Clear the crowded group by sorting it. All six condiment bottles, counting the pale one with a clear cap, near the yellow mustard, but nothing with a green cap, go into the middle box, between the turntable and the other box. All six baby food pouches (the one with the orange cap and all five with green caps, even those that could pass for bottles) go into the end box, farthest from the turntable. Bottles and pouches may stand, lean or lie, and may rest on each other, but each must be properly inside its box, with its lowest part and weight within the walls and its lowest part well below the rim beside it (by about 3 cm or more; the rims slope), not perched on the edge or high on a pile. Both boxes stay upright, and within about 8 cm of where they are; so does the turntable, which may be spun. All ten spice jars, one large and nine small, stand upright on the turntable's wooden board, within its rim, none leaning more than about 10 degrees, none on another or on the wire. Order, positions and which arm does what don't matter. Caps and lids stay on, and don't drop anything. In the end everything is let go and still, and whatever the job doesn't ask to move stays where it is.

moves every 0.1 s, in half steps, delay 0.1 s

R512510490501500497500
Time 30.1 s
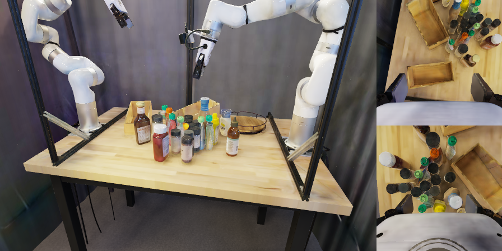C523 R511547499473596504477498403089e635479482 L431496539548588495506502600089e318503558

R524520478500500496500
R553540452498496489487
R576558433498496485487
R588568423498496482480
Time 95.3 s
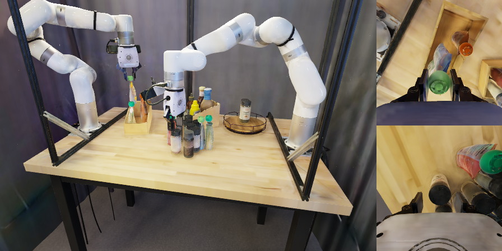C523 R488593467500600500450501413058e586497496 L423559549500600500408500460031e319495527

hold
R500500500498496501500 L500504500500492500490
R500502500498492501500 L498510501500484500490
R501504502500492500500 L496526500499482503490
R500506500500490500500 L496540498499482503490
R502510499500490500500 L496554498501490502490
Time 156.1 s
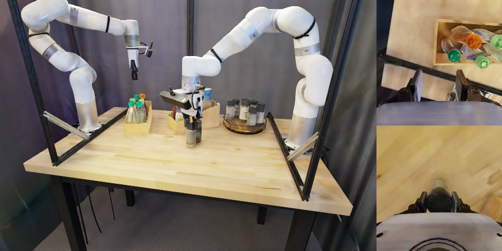C523 R504600483500600500564500423043e600487486 L424563576500600500486500599049e327490532

R496480500
R491458501
R487424501
R488404500
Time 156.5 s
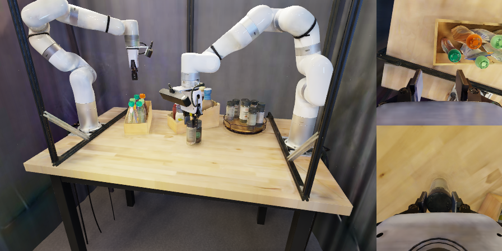C523 R504595483501600500565499424043e601486486 L424563576500600500486500599049e327490532

R488396500
R491396501
R494396502
R494398502
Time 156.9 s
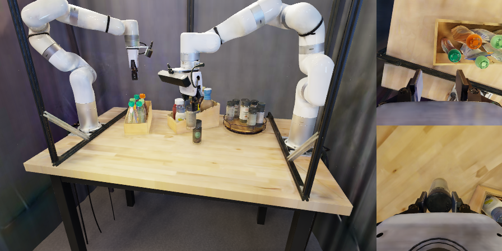C523 R504575483501600500564499424043e607484485 L424563576500600500486500599049e327490532

R512412511500504504490
R531426523500508504490
R572454547501516502490
R605476564501524502490
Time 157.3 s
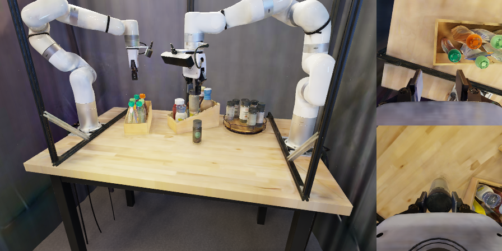C523 R509559487500600500561500421043e616481485 L424563576500600500486500599049e327490532

R621494575500528500490
R620502573500526500490
R620510573500526500490
R620510573500528500490
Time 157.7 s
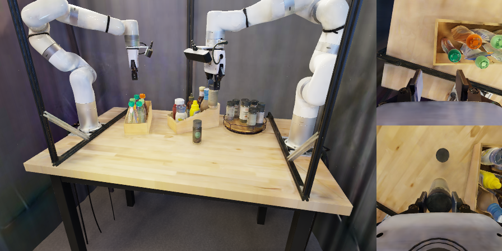C523 R536558503500600500544500410043e639480482 L424563576500600500486500599049e327490532

R620510573500528500490
R620510573499526503490
R611512567499524503490
R602510561498524501490
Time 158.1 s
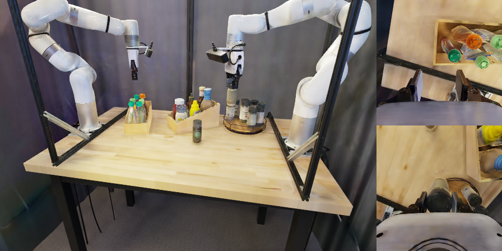C523 R557561517500600501528501404043e655483478 L424563576500600500486500599049e327490532

R572506539498518501490
R544504524501512502490
R521502510
R507500503
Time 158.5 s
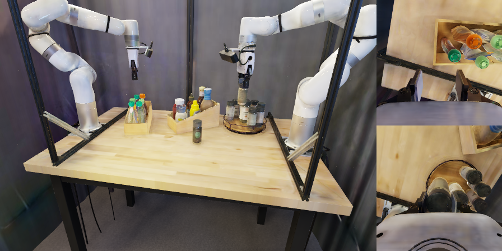C523 R570562524500600501517501402043e664487474 L424563576500600500486500599049e327490532

hold
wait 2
R504518500497500499490
R510536496
R512568493
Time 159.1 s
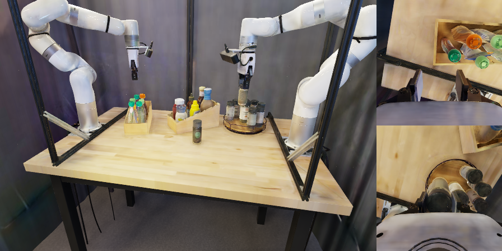C523 R571565524500600500517500401043e664487473 L424563576500600500486500599049e327490532

R510590494
R510602494
R507600496
R503580498
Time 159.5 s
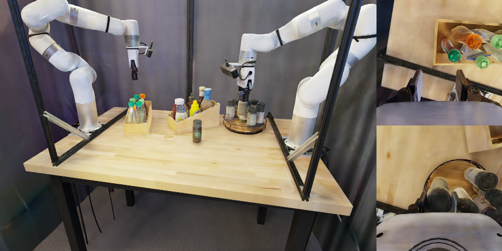C523 R571581524499600500517501402043e662486474 L424563576500600500486500599049e327490532

R502560499
R498536501
R498524501
R498512501500500500514
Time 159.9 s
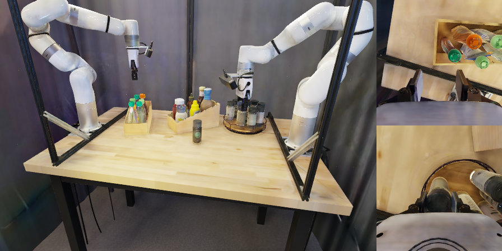C523 R571592524500600500517500401043e657484477 L424563576500600500486500599049e327490532

R502506499500500500514
R500500500500500500513
R500500500500500500505
hold
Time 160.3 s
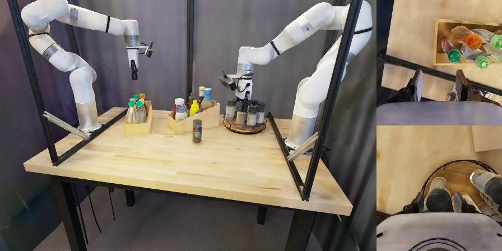C523 R571593524500600500517500401055e656483477 L424563576500600500486500599049e327490532

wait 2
R497480502
R493460504
R487434501
R488422496501504502500
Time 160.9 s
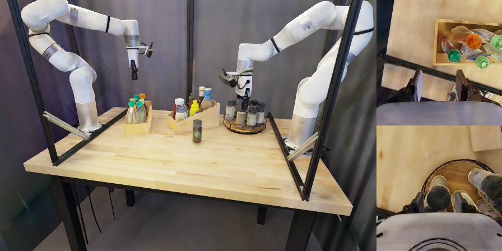C523 R571586524501600499517499401056e657484477 L424563576500600500486500599049e327490532

R458442479502524503500
R431470463501540502500
R411506445501548497500
R391522441502558499500
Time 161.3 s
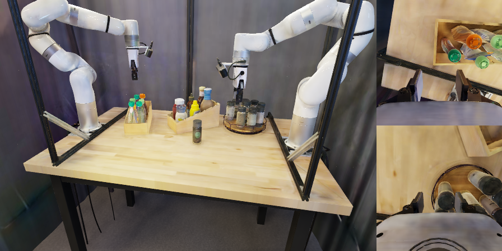C523 R561578519499600499492499400056e654483477 L424563576500600500486500599049e327490532

R387536434501560497500
R386538435501560497500
R386542435499558498500
R383542435499558498500
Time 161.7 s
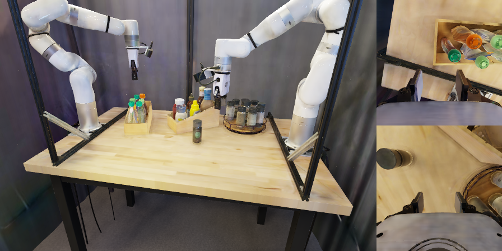C523 R534586505499600500440499420056e631480483 L424563576500600500486500599049e327490532

R393538440499554498500
R400534443499548498500
R430524461499532498500
R455516474498518501500
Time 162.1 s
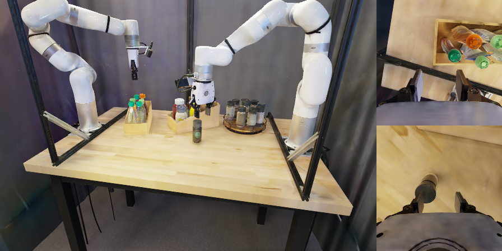C523 R517592495500600500416500445056e614482487 L424563576500600500486500599049e327490532

R479506490498510501500
R493502497
hold
hold
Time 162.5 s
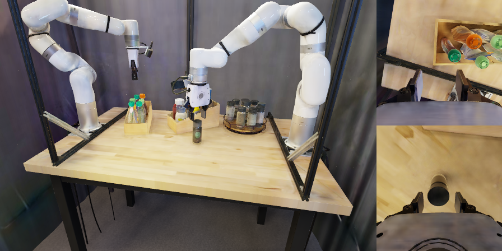C523 R512593493500600499413499450056e609483488 L424563576500600500486500599049e327490532

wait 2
R502512499
R503524498502500499500
R504530500
R502530499
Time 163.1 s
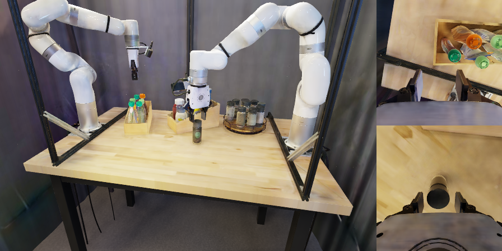C523 R512597493500600500413500450056e608483489 L424563576500600500486500599049e327490532

R502522499
R502518499
R499508498500498500460
R501504497500500500460
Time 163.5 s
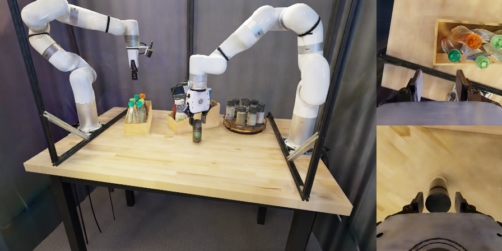C523 R512600493500600500413500450046e606484489 L424563576500600500486500599049e327490532

R501500497500500500460
R502500499502500499460
R502500499502500499460
R499500498500498500460
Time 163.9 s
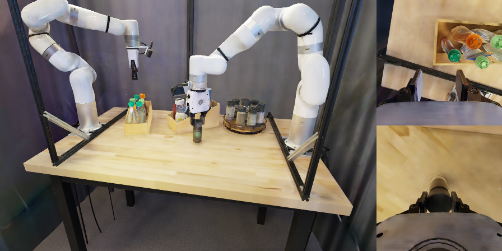C523 R512600493500600501413501450041e606484489 L424563576500600500486500599049e327490532

hold
hold
hold
R497484499
R493466500
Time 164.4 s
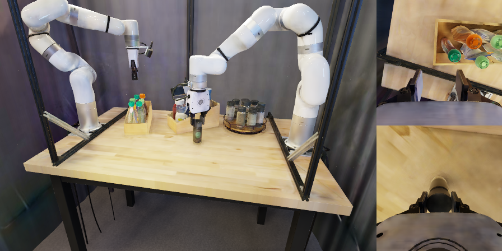C523 R513600493502600500414501450041e607484489 L424563576500600500486500599049e327490532

R503434512499502503490
R519412523
R547410548502506503490
R567420564502510503490
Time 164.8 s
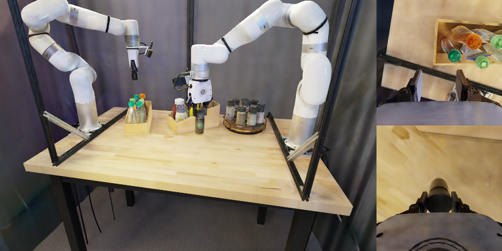C523 R518585498501600500413501451041e616481487 L424563576500600500486500599049e327490532

R583436575501510502490
R586446576501510502490
R589454576501512502490
R590454578499510503490
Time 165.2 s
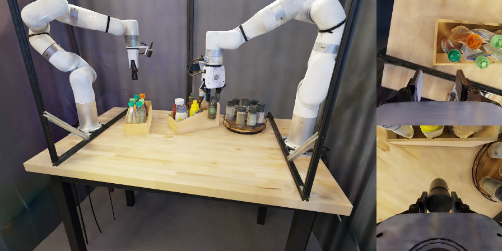C523 R536574514501600500410501457041e633479482 L424563576500600500486500599049e327490532

R590456578499510503490
R591456580501512502490
R582460569501512502490
R572464561499510503490
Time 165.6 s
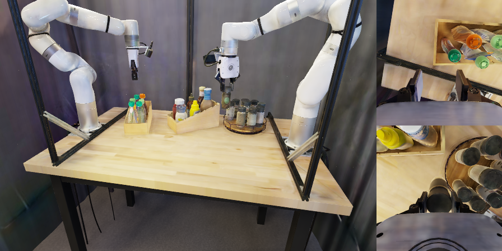C523 R554565529501600500407500463041e644480478 L424563576500600500486500599049e327490532

R551476539
R532484525
R515494509
R505498504
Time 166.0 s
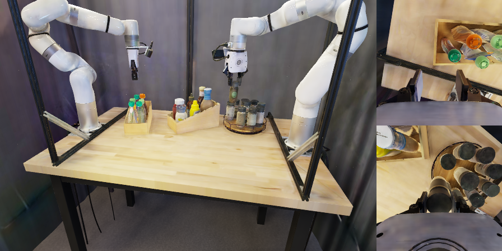C523 R561562535500600499406500465041e649482475 L424563576500600500486500599049e327490532

hold
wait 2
R504516500502502499490
R511532498
R511554495
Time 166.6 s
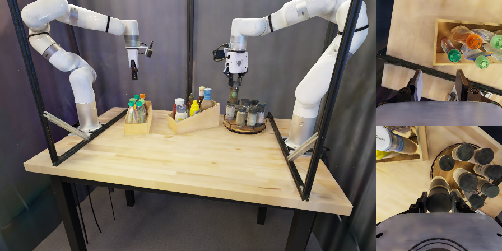C523 R563565535500600500406500466041e649482475 L424563576500600500486500599049e327490532

R508566497
R508572495
R507572496
R505572497
